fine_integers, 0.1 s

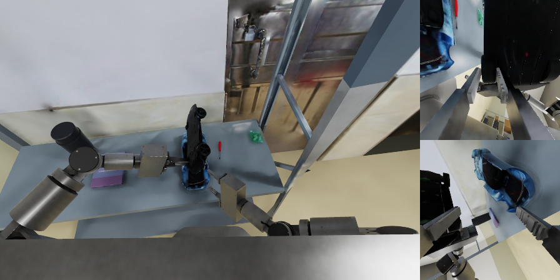R 367 1 124, 68 64 -35, -42 -5 -91, 78. L 408 91 200, 17 -91 -37, 4 -37 93, 21. Base. Camera 83 1 826, 55 0 -83, -1 -100 -1
36721,58,12442,-16725,9975,-3755,7796,40762,9086,19959,19472,1573,1382,2103,0,0,0

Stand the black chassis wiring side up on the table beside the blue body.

37919,-1546,16929,-15656,8026,-4639,7760,40161,8616,19948,17701,1382,1256,0,1,1,-1
